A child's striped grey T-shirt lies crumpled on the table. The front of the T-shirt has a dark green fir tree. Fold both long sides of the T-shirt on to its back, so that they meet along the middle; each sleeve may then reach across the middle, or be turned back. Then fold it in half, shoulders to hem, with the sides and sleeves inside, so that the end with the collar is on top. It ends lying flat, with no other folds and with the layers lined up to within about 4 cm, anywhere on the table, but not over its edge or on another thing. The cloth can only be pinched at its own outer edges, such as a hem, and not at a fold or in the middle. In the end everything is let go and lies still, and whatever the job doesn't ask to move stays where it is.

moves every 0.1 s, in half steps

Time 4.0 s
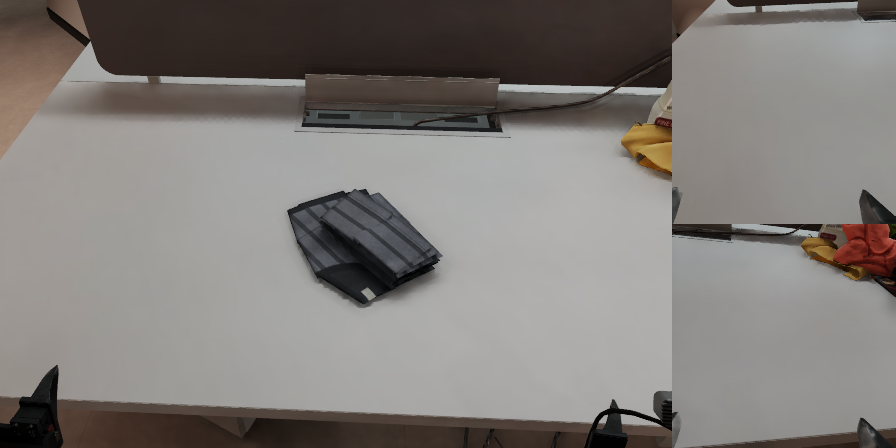C545 R578628314522526594597491479088 L418626327505526596600505493088

R487478511496484500460 L512472509494516502460
R475456521490470499460 L525444517490532505460
R454408536490446499464 L550394531488558507464
R440384547490432499482 L562370539484576509483
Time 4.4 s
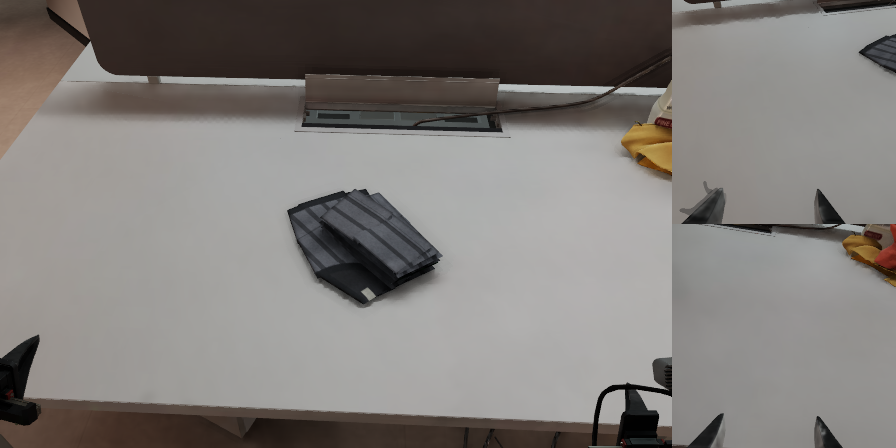C545 R573619319501536593600492502041 L423613332526536590595505470041

R432382548486424499493 L568366537480584509494
R430394544482422497500 L570376528477584511500
R432396540480422497500 L561400519476574509500
R434398537478422497500 L551420511480562507500
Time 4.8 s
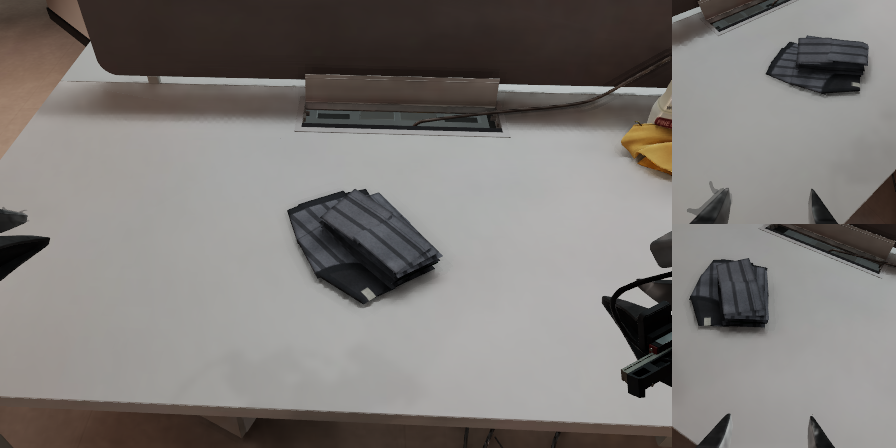C545 R561594331454548575584496554037 L434587341563551559567502426038

R441414527482434499500 L538444500484546505500
R449430517484442501500 L530458496488534503500
R460450506488458501500 L520478491492520500500
R470462502490468501500 L511492489496510496500
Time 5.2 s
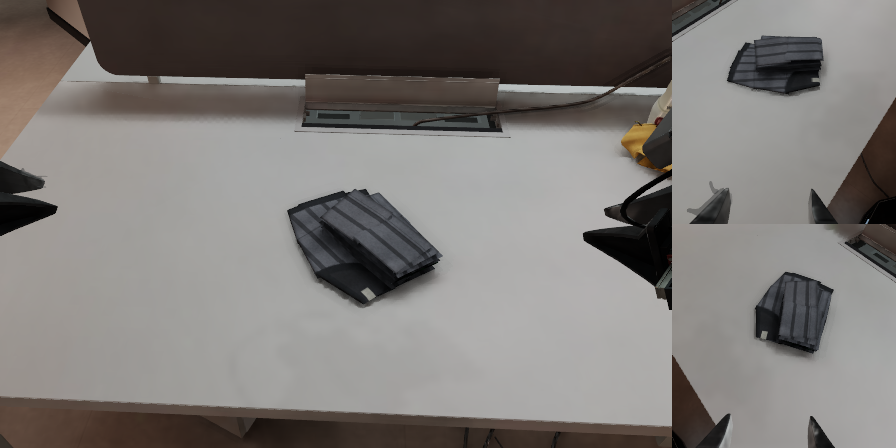C545 R555585335437554556567501574037 L438582341569555547556500417038

R482478495494482502500 L506496492500504496500
R488488493498492502500 L506494494
R492492492 L506496496
R494490496 L504496496
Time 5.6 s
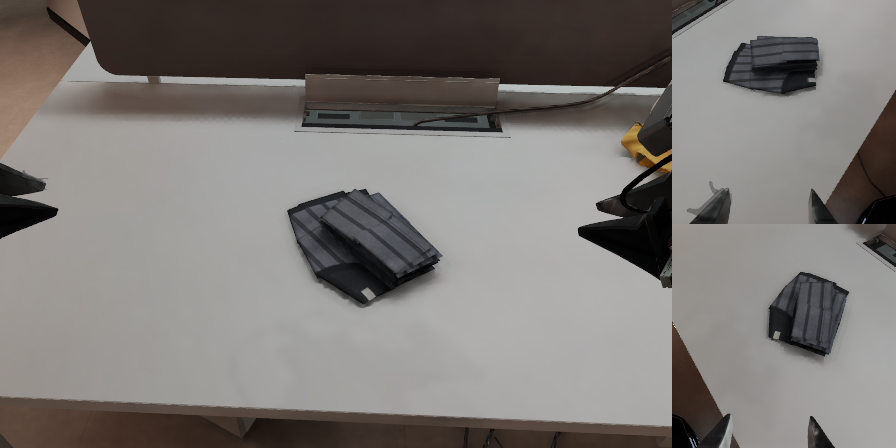C545 R553584334435555552563503577037 L438582341570555546556499417038

R496490496 L504496498
R496490496 L502498498
R496492496
R496494498
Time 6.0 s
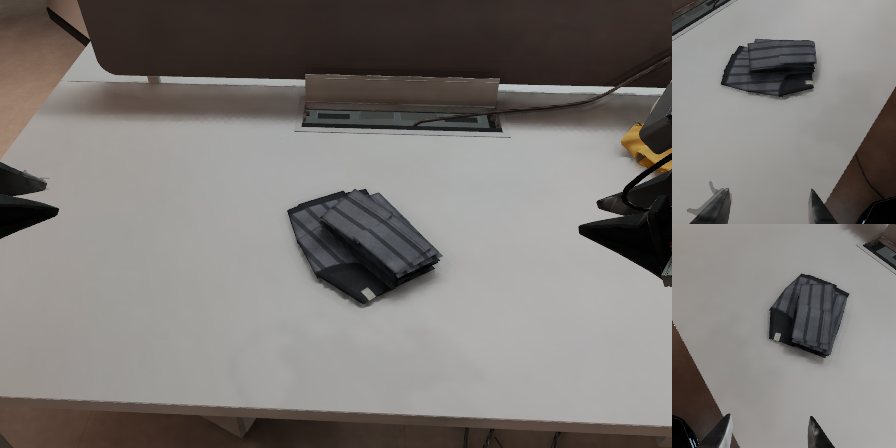C545 R553583334434555552563503578037 L438582341571554546555499417038

R498496498
hold
hold
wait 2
R487518525
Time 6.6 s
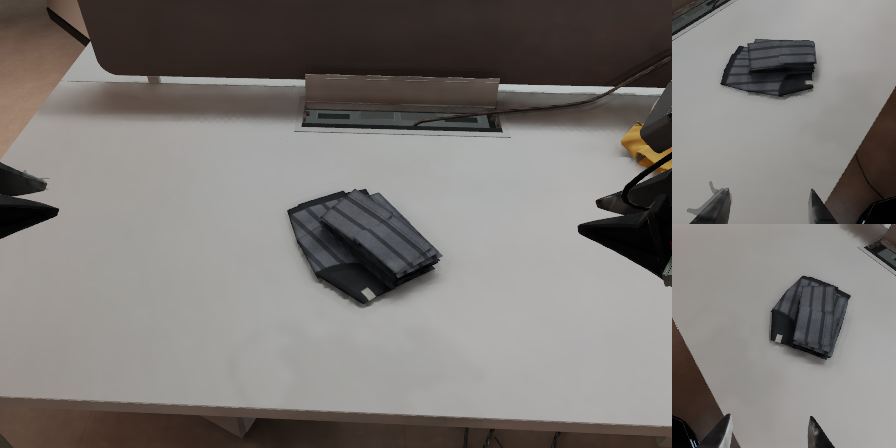C545 R552583334433554551562502578037 L438582341571554546555499417038

R476538547
R464568586498502496500
R456584610496504492500
R452590621495506490500
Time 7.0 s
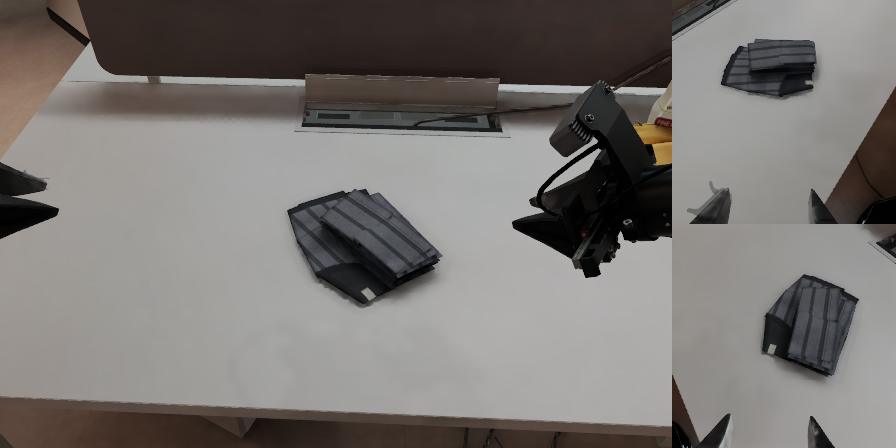C545 R543596349433557548560504580037 L438582341571554546555499417038

R452588621498506492500
R452586619500506492500
R450582621500506492500
R450582619500506492500
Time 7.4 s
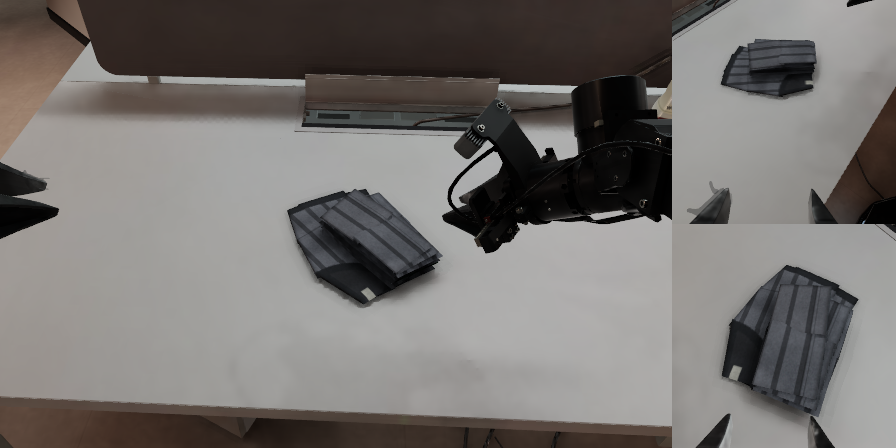C545 R532614371436562546560504580037 L438582341571554546555499417038

R452586617500506494500
R463582594502506496500
R474576573502506498500
R485556553504504498500
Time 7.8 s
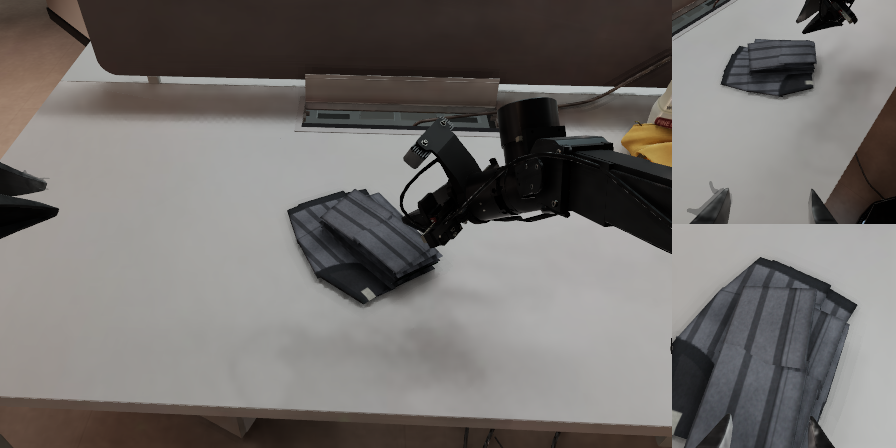C545 R525631386437564545561504579037 L438582341571554546555499417038

R490540539
R497518522
R501504514
R503498510
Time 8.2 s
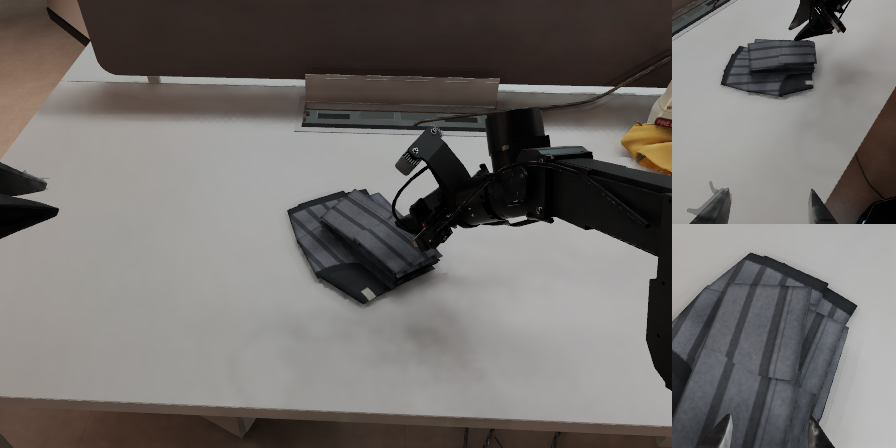C545 R524635389437563545561503579037 L438582341571554546555499417038

R502500508
R502502508
R502502508
R502502504
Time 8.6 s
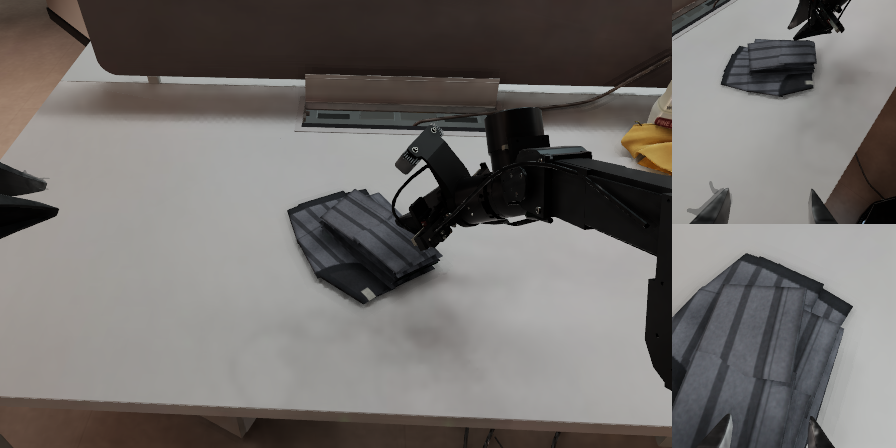C545 R524635390438563547562502579037 L438582341571554546555499417038

hold
hold
hold
hold
R504504498
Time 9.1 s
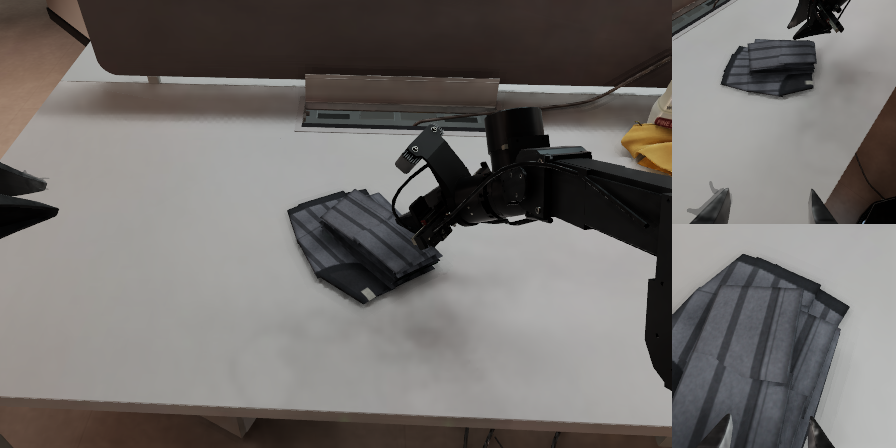C545 R524635390438563547562502578037 L438582341571554546555499417038

R508510498
R508508498
R508508498
R510512497
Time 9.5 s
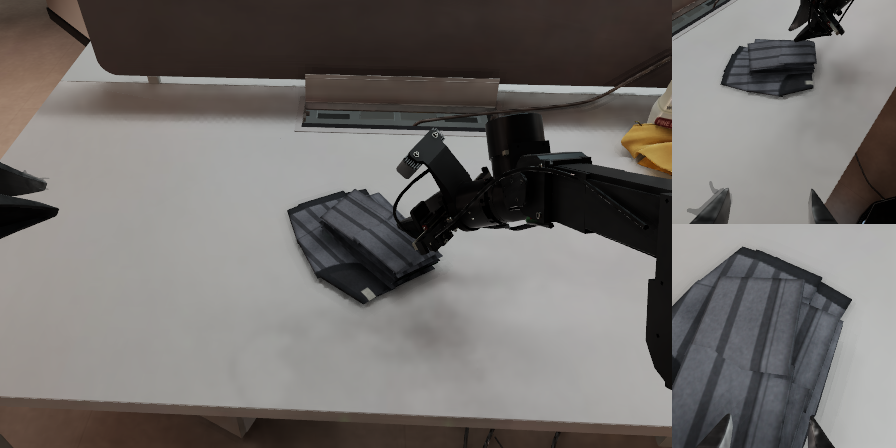C545 R525637389439564547562502578037 L438582341571554546555499417038

R508510498
R504510498
R500512498
R500512498
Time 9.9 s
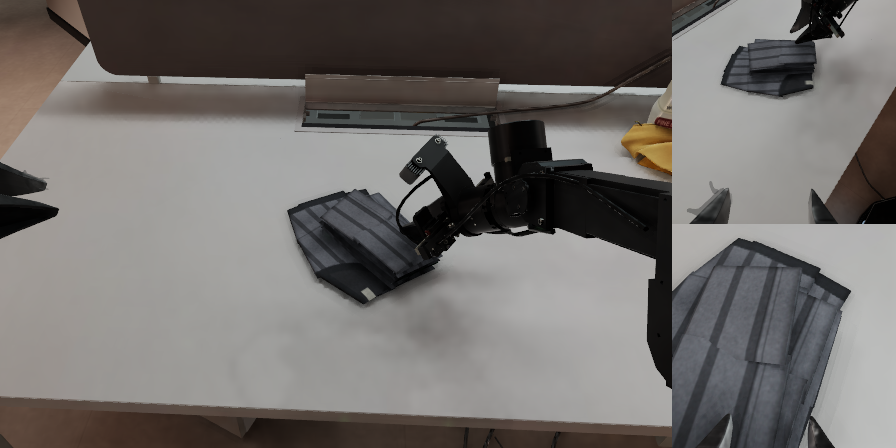C545 R526639389439564547563502578037 L438582341571554546555499417038

R500514498
R500514498
R500512498
R500512500
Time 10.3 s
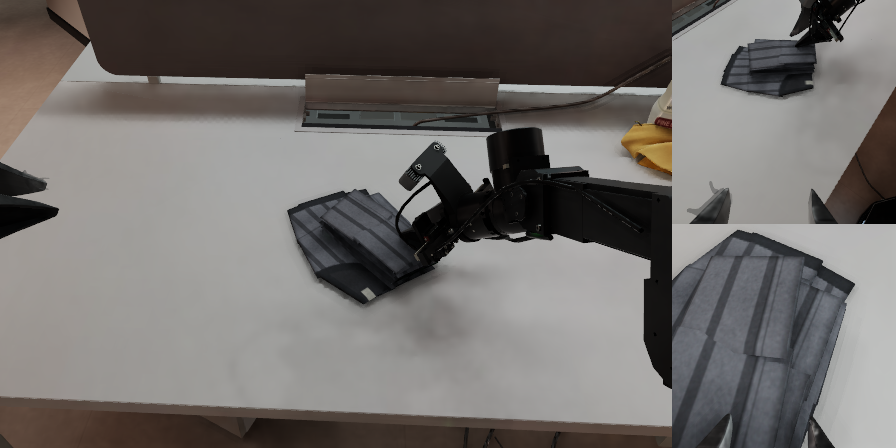C545 R526641389439564547563502578037 L438582341571554546555499417038

R500514500
R500514498
R500514498
R500520496
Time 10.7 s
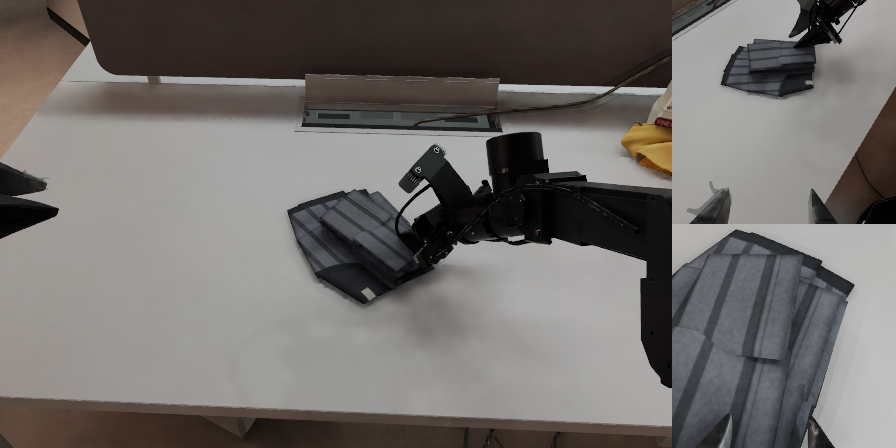C545 R525642390438562548562502578037 L438582341571554546555499417038

R502520496
R500500500500500500500
hold
hold
hold
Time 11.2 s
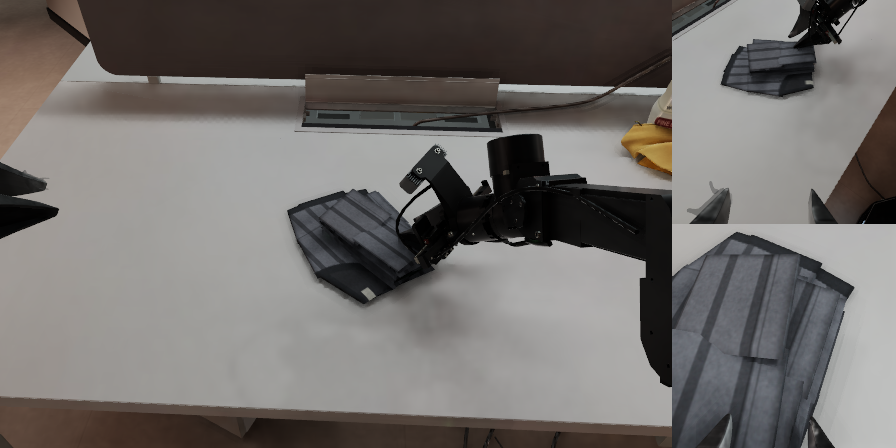C545 R525642390437561548562502578037 L438582341571554546555499417038

R500502500500500500463
R500502500500500500463
R502506498498500500478
R500506496498498500488
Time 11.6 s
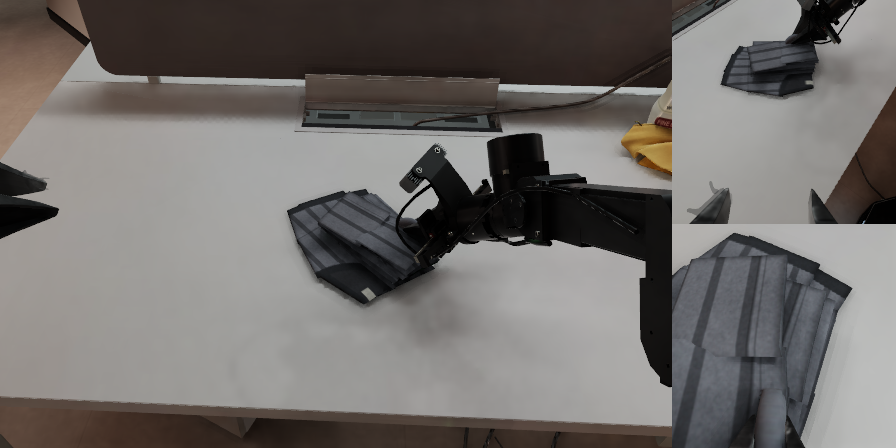C545 R525642390438561549562501578013 L438582341571554546555499417038

R500504496498498500488
R500502498498500500488
hold
hold
hold
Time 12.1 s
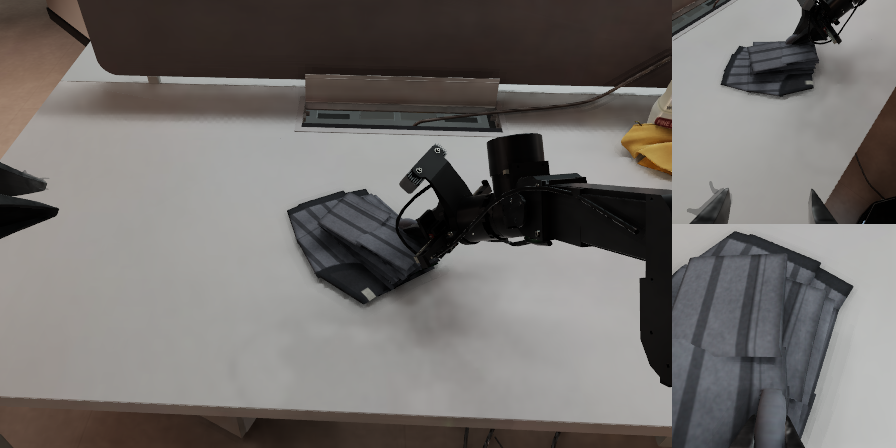C545 R525642390438562548562501578013 L438582341571554546555499417038

hold
R494476496
R486450495498504500490
R474410491500506498490
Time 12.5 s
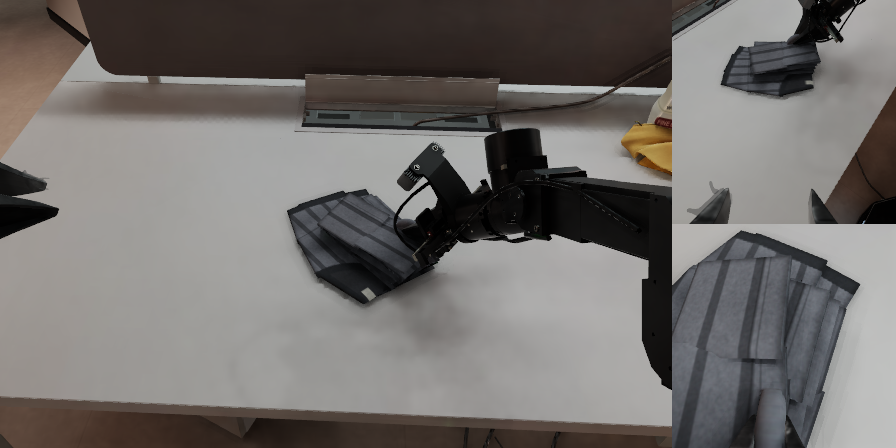C545 R524639388439564546563504578013 L438582341571554546555499417038

R466372494502508498490
R455366486504514500490
R449380479502518500490
R434394471500522500490
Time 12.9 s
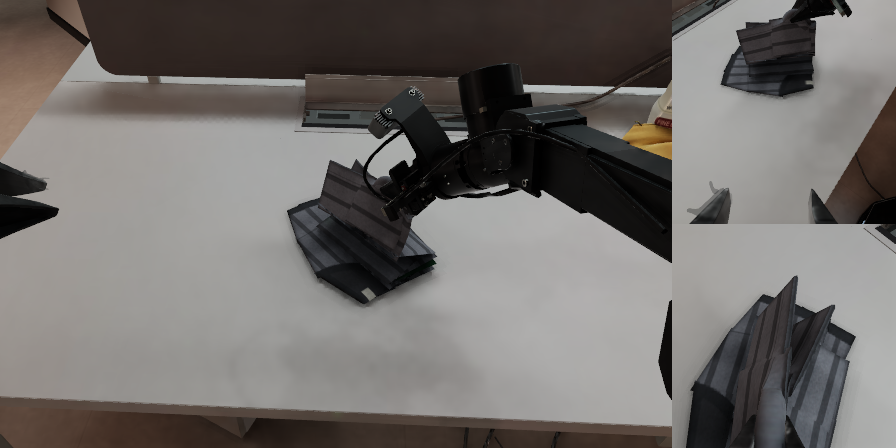C545 R514618385444565551568502573013 L438582341571554546555499417038

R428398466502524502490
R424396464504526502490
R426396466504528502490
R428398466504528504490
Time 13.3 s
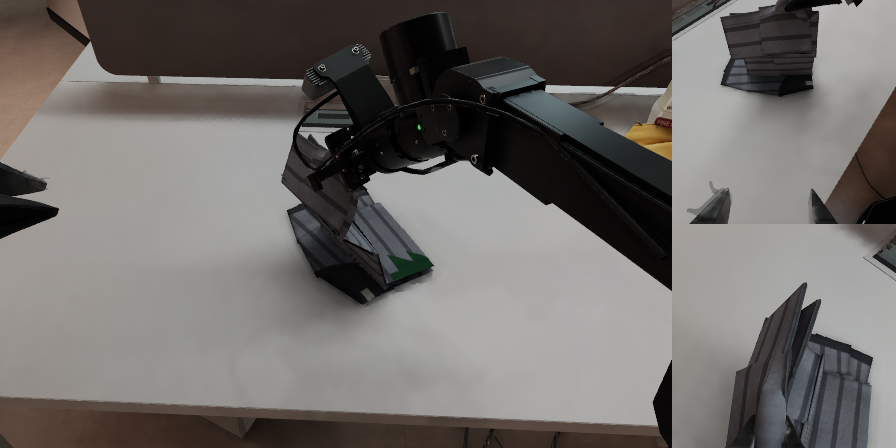C545 R498601378452566558578501563013 L438582341571554546555499417038

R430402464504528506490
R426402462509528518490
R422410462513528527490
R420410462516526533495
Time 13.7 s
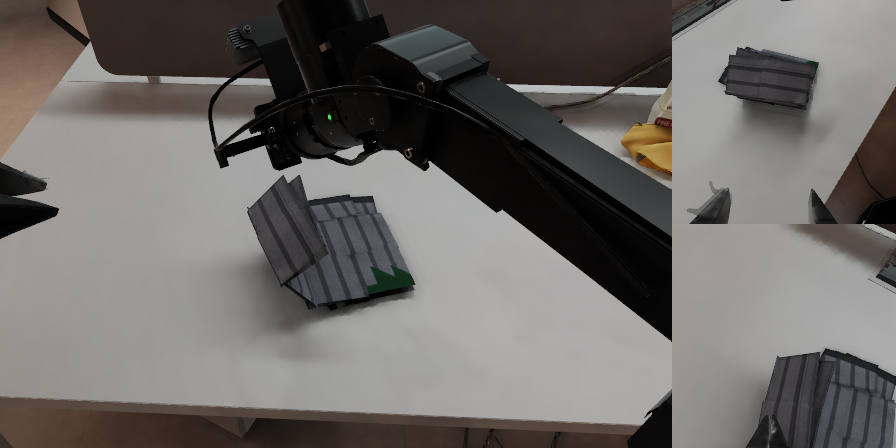C545 R482587369456561566585505552000 L438582341571554546555499417038

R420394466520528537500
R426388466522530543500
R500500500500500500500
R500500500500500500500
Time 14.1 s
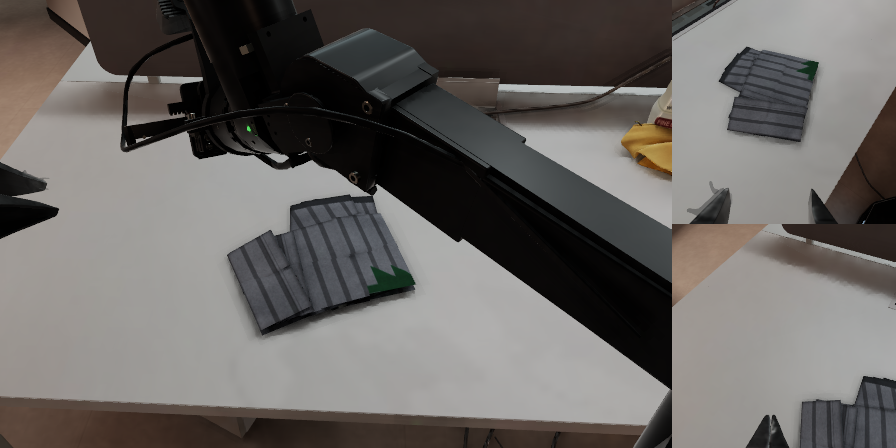C545 R472579363455552572588513546000 L438582341571554546555499417038

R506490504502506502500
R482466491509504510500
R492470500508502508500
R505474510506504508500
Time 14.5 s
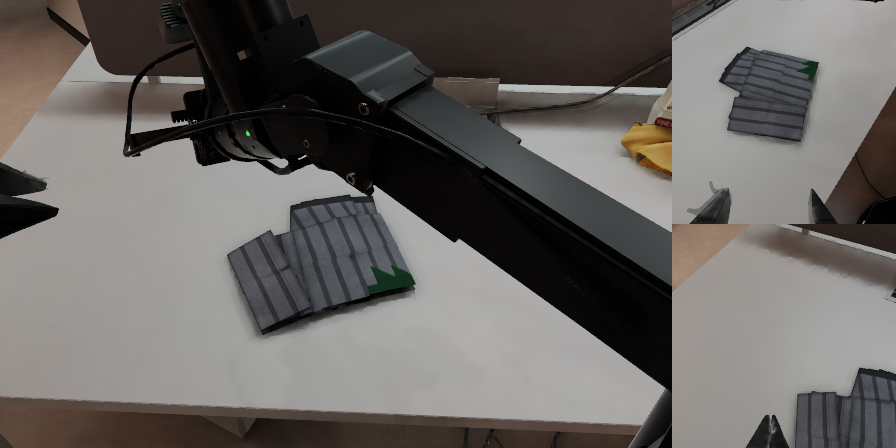C545 R471579362455553572588512546000 L438582341571554546555499417038

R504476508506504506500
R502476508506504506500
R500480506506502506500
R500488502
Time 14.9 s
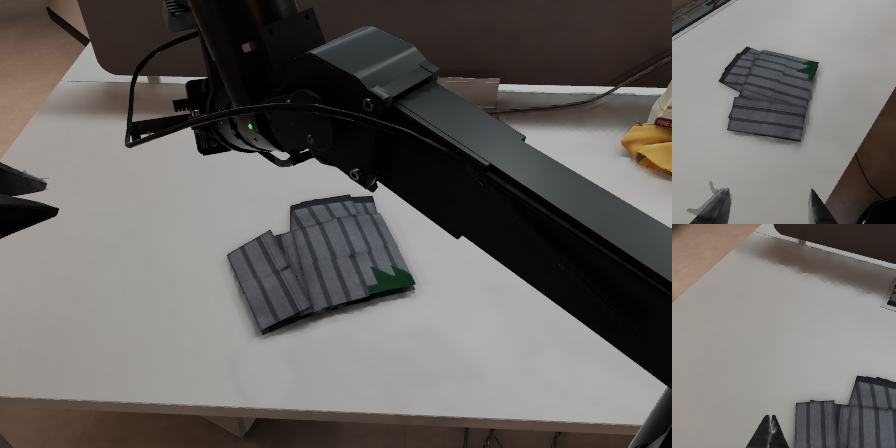C545 R471577363455550574588513545000 L438582341571554546555499417038

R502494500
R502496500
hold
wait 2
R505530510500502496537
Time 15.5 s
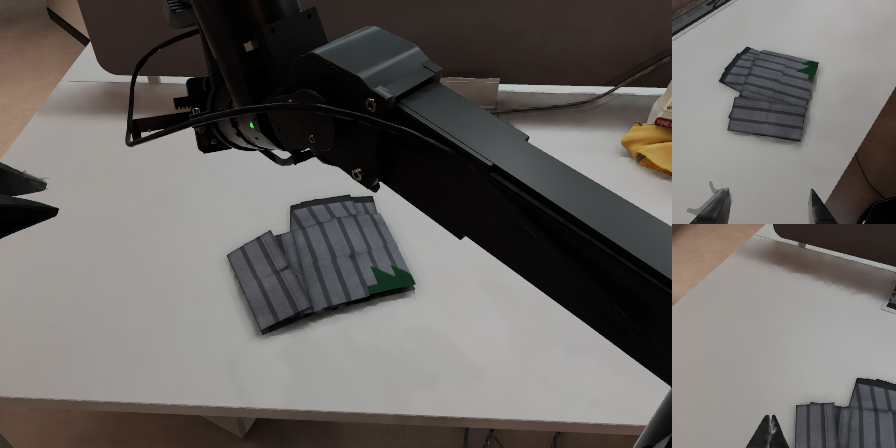C545 R471577364455550574588514545005 L438582341571554546555499417038

R507558520499502490537
R510598534499500484526
R512622543499500482507
R512638547499500478500
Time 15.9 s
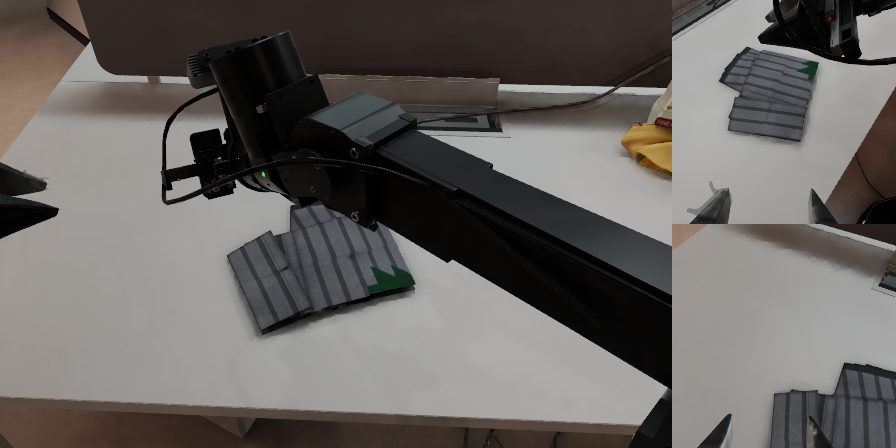C545 R474596369461555574590506543036 L438582341571554546555499417038

R510638546499498478500
R510634546501498480500
R510634546501498480500
R508618538501500486500
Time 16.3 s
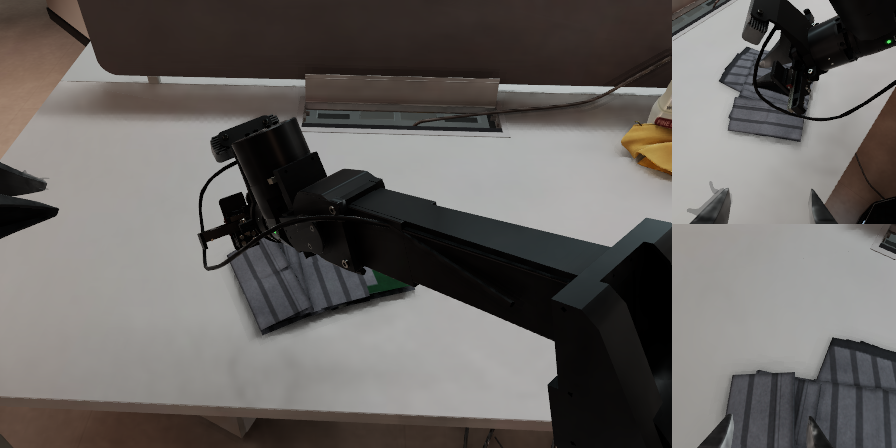C545 R477622377468561573590495543036 L438582341571554546555499417038

R505600528502500492500
R501570520
R501552514
R498528506
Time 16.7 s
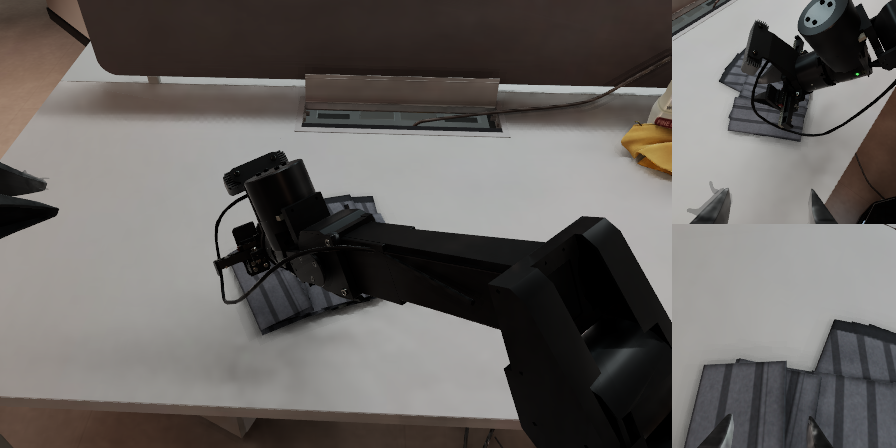C545 R479635381470560574590493542036 L438582341571554546555499417038

R496514502
R496508500
R496508498
R496510498
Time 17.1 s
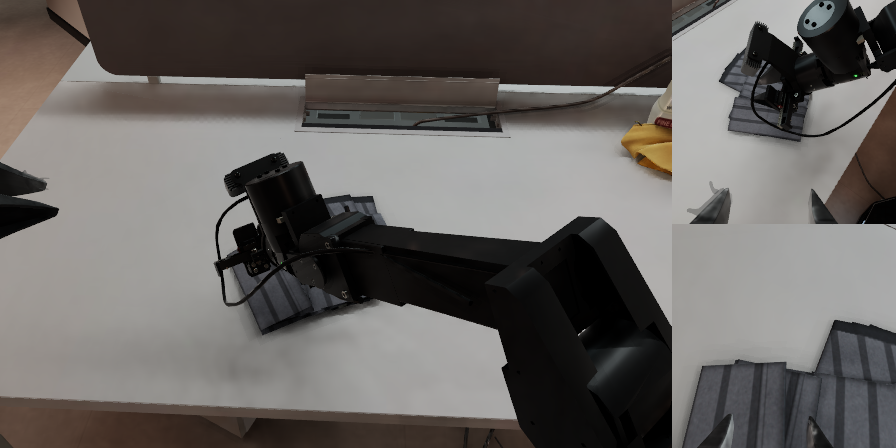C545 R479635381470560574590493542036 L438582341571554546555499417038

R496510498
R498506498
hold
hold
